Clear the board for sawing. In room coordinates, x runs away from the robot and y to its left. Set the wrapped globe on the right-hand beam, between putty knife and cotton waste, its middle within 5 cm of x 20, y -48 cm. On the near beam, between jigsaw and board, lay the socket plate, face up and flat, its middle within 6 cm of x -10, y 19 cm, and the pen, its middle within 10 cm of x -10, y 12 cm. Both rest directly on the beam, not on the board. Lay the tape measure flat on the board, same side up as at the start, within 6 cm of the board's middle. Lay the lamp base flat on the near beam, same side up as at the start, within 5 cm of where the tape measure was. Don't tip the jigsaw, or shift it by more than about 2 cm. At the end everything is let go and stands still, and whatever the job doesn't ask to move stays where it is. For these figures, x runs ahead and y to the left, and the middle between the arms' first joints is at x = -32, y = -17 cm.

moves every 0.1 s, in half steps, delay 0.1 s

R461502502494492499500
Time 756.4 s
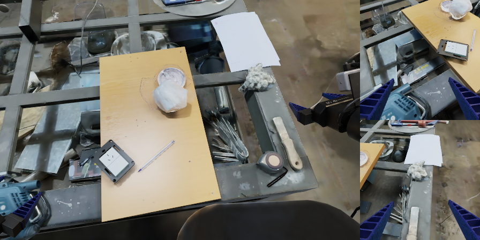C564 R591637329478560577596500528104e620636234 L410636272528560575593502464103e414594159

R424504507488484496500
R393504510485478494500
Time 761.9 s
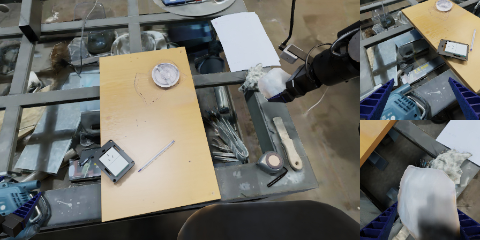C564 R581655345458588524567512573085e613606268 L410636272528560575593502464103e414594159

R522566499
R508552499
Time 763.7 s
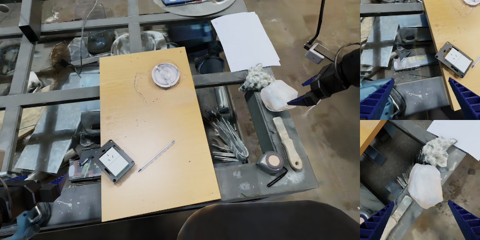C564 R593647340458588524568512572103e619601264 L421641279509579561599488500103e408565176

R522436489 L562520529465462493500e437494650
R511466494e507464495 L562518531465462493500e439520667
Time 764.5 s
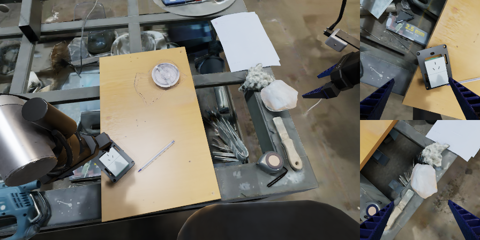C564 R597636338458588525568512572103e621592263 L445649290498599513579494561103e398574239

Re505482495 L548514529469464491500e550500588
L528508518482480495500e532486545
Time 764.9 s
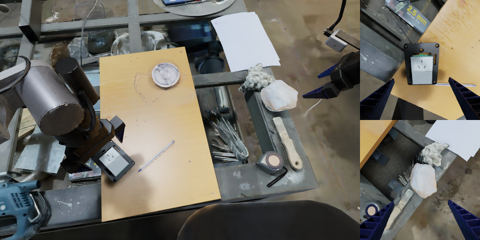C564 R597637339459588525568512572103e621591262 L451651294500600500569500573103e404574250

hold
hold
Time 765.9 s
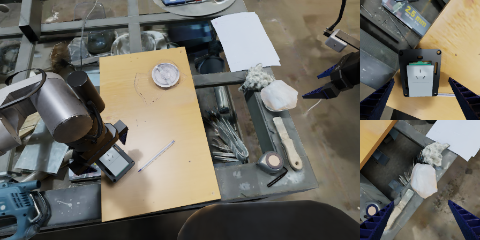C564 R597637338458588524568512572103e621591262 L452661295500600501568499573103e404578251

L501538494e505504509
L503520496498500500460e505498505
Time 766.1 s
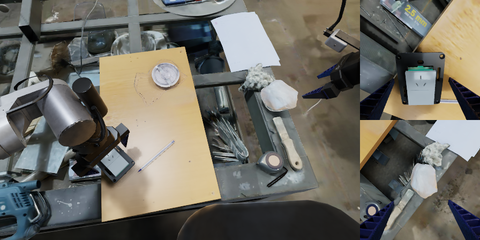C564 R597637338458588524568512572103e621591262 L452666295500600500568500574103e405579252

L502504498498502500460
L502500500500500500460
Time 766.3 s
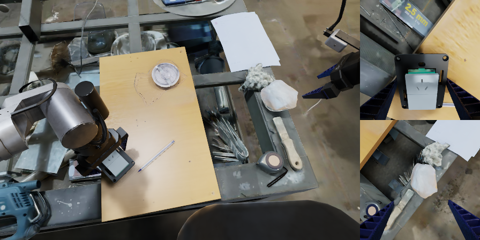C564 R597637338458588524568512572103e621591262 L452667294500600500568500573086e405579252

L500500500500500500460
L502476500500500500460
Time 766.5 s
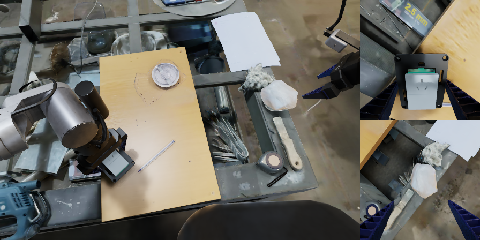C564 R597637338458588524568512572103e621591262 L452667294500600500568500574082e405579252

L502450500500500500460
L501436506
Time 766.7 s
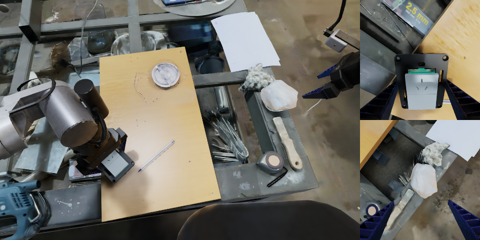C564 R597637338458588524568512572103e621591262 L452664294500600499568501574082e405578252

L499438504
L499464504
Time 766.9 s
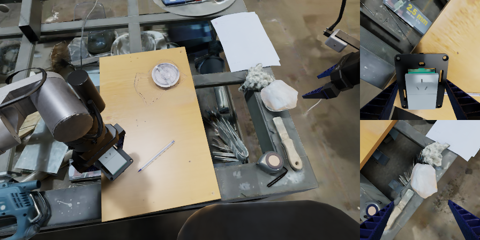C564 R597637338458588524568512572103e621591262 L452658294500600499568501573082e405575251

L499488504
hold
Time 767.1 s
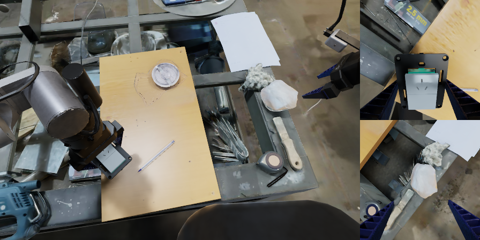C564 R597637338458588524568512572103e621591262 L452655294500600500568500573082e405574251

hold
L477498478500518500490
L454498455500534500490
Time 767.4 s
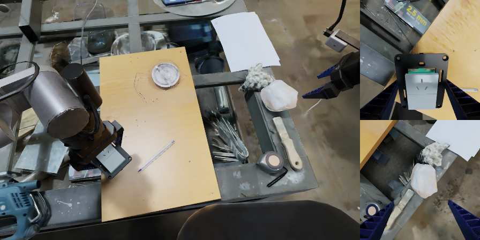C564 R597637338458588524568512572103e621591262 L451655294500600500570500571082e404574249

L442502439498540500490
L441502437498544500490
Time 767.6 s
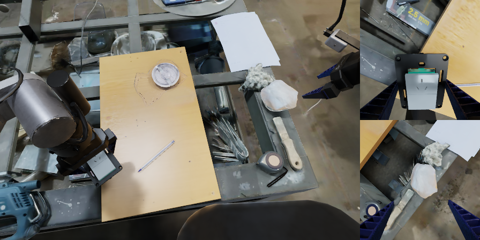C564 R597637338458588524568512572103e621591262 L445654288500600500580500560082e401573243

L439502436500542500490
L441502435500542500490
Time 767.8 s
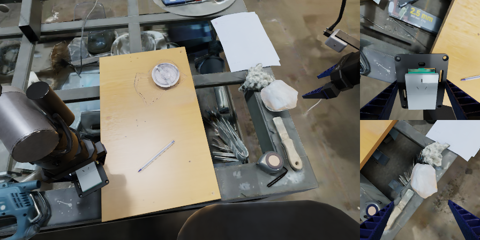C564 R597637338458588524568512572103e621591262 L437654280500600500591500542082e397572232

L441512435498544500490
L443520435498544500490
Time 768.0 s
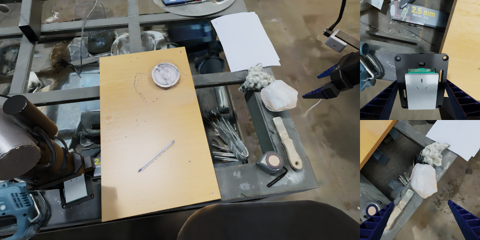C564 R597637338458588524568512572103e621591262 L432654275500600500595500530082e395571226

L457546451498522500490
L473568466
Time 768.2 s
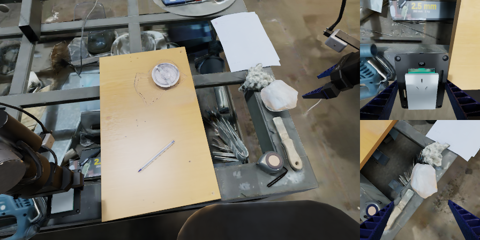C564 R597637338458588524568512572103e621591262 L426657270500600500599500516082e394570219

L487564478
L496552487
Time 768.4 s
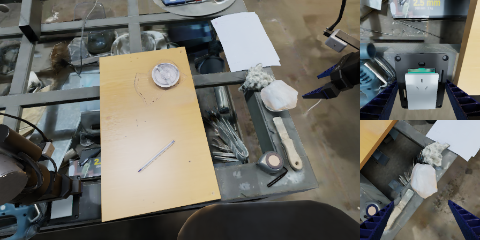C564 R597637338458588524568512572103e621591262 L424666267500600500599500516082e394570217

L503540494
L501530494
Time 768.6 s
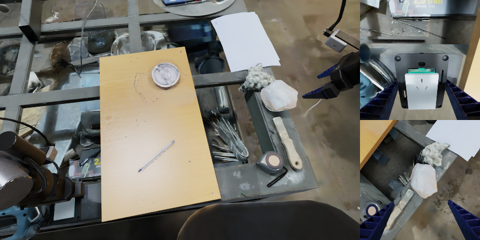C564 R597637338458588524568512572103e621591262 L424669267500600500599500516082e394571218

L501516496500502500514
L500508498500500500511
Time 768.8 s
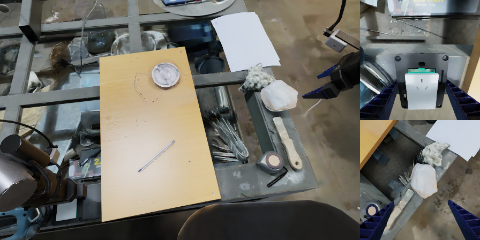C564 R597637338458588524568512572103e621591262 L424671267500600500599500516083e394571219

L502504498500500500508
L501502496
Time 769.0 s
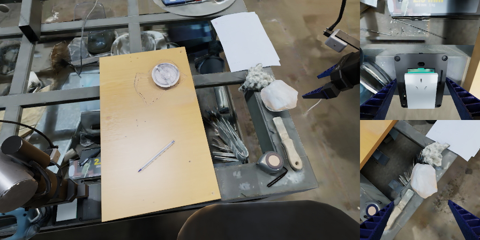C564 R597637338458588524568512572103e621591262 L424672267500600500599500516092e394571219

L501502496
hold
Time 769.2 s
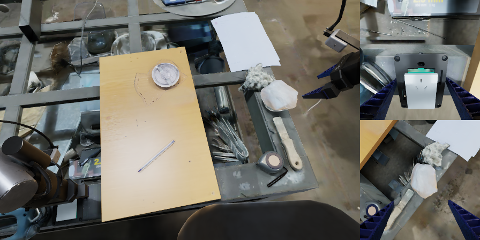C564 R597637338458588524568512572103e621591262 L424672267500600500599500515092e394571219

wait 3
L500462500
L502422500
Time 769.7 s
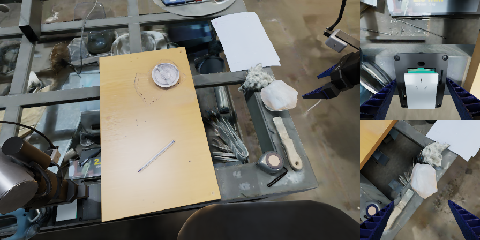C564 R597637338458588524568512572103e621591262 L424671266500600499599500516092e394571218

L536416528502516500489
L568428544502530500489
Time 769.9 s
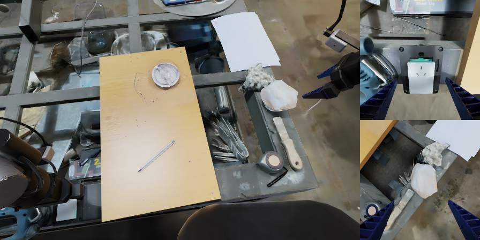C564 R597637338458588524568512572103e621591262 L425662266500600498599500514090e394570217

L593456556504542499473
L604480562504548501478
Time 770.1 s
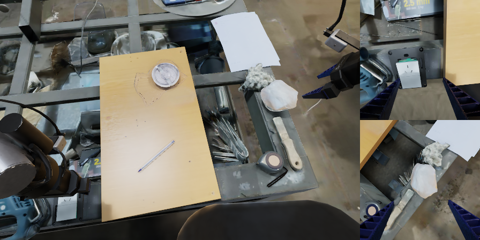C564 R597637338458588524568512572103e621591262 L433656271500600499600500501077e395571225

L609490559502550500468
L608490561502550500478
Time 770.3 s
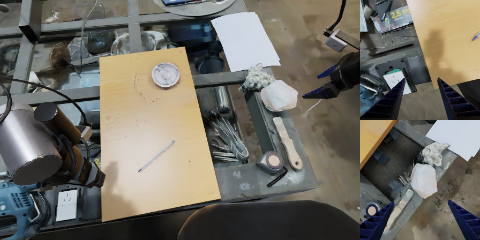C564 R597637338458588524568512572103e621591262 L445655276500600499599500483057e399572237

L606490560502550500477
L606490560502548498487e580490599
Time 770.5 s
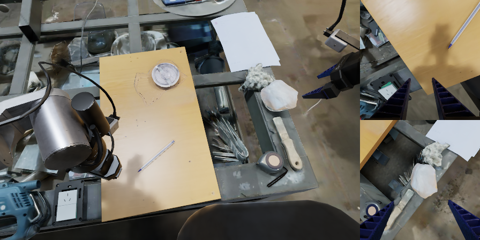C564 R597637338458588524568512572103e621591262 L459655284500600499592500460035e407573252

L606490560502548500493e590486586
L604490560502548502500
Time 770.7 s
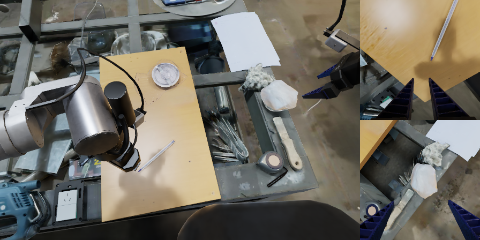C564 R597637338458588524568512572103e621591262 L468654288500600500585500448029e413573260

L592492550500540500500
L578490544502532498500
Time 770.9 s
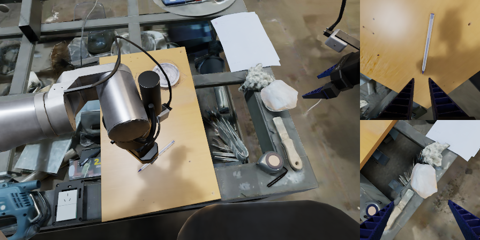C564 R597637338458588524568512572103e621591262 L478654294499600499575500433028e423573267

L543492527502518500500
L513494510
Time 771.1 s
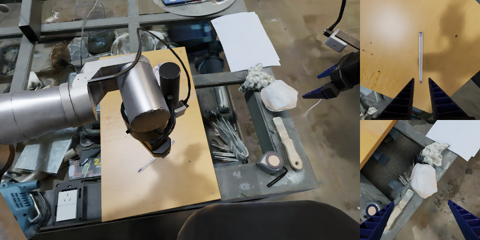C564 R597637338458588524568512572103e621591262 L485653297500600500568500426028e429574271

L502496502
hold
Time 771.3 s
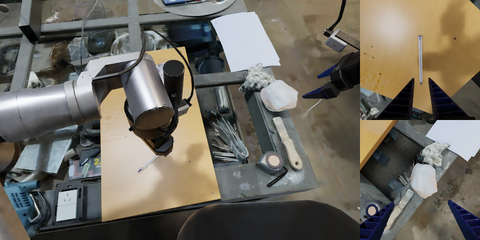C564 R597637338458588524568512572103e621591262 L485653298500600500567500426028e430574272

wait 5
L500526502
L500550502
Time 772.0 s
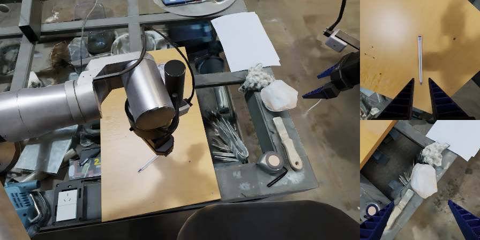C564 R597637338458588524568512572103e621591262 L486653298500600501567501425028e430574272

L497560493
L497556493
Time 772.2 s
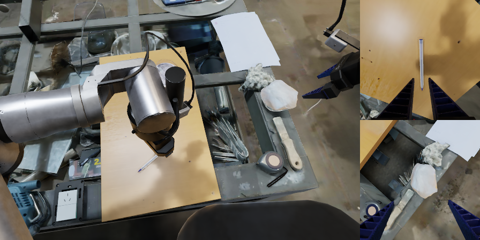C564 R597637338458588524568512572103e621591262 L486660299500600501567501426028e431577273

L497546495
L497536495
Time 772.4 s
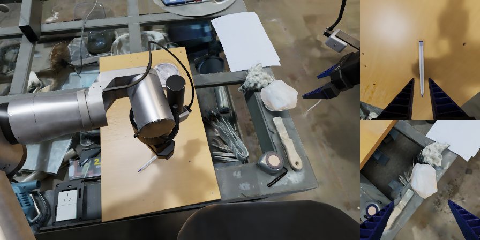C564 R597637338458588524568512572103e621591262 L486664299499600501567501425028e431579274

L499528496498498500488
L499524496498498500488
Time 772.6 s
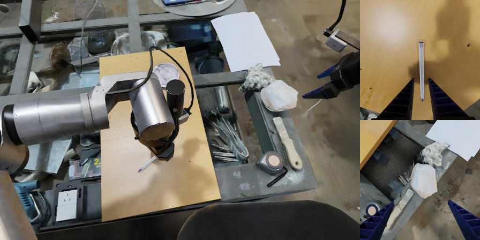C564 R597637338458588524568512572103e621591262 L486666299500600501567501426026e431580274

L498514498500500500493
L498506498
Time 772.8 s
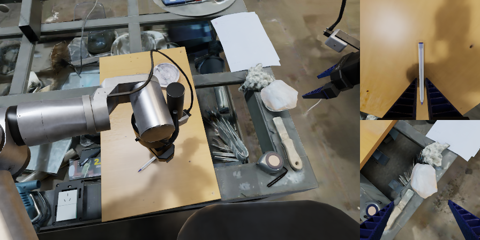C564 R597637338458588524568512572103e621591262 L486668299500600501567501426017e431581274

L499504496
L498504498
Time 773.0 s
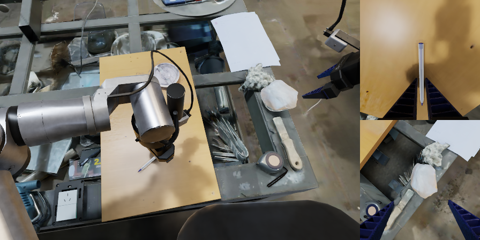C564 R597637338458588524568512572103e621591262 L486668298500600501567501426017e431581274

L498504498
hold
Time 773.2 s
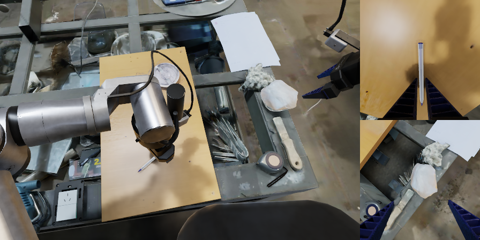C564 R597637338458588524568512572103e621591262 L486668298500600501567501426017e431581274

hold
L500500500498500500484
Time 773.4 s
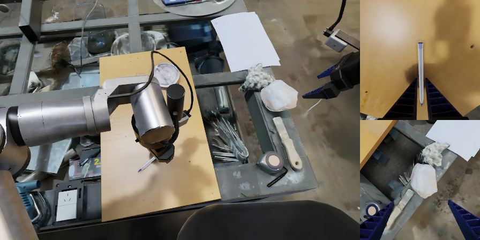C564 R597637338458588524568512572103e621591262 L486669298500600501567501426017e431581274

L500500500500500500484
L500500500500500500494
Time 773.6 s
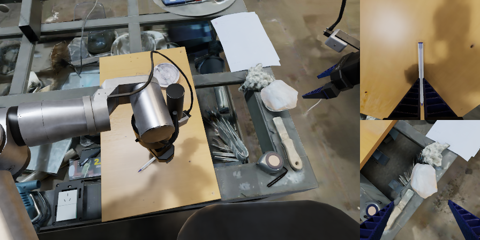C564 R597637338458588524568512572103e621591262 L486669298500600500567500426007e431581274

L500500498500500500494
L500500500500500500494
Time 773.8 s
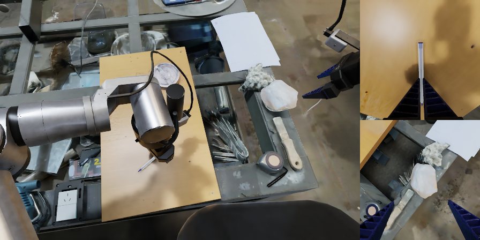C564 R597637338458588524568512572103e621591262 L486669298500600500567500426007e431581274

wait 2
L500476500
L500450500
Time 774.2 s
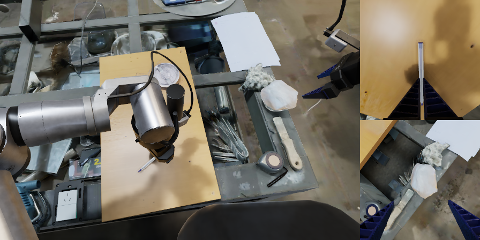C564 R597637338458588524568512572103e621591262 L485668298499600500567500426007e431581274

L503436505
L501436504
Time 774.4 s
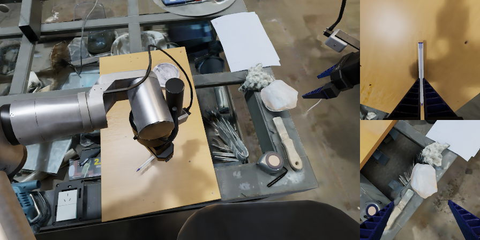C564 R597637338458588524568512572103e621591262 L485663298499600500567500426007e430579273

L501460504
L503486505
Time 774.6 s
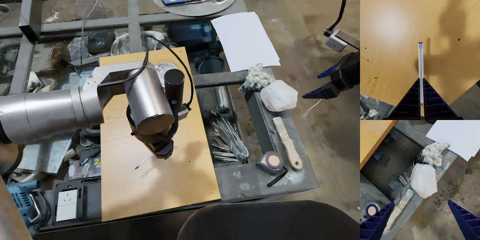C564 R597637338458588524568512572103e621591262 L485657298500600500567500426007e430576273

hold
hold
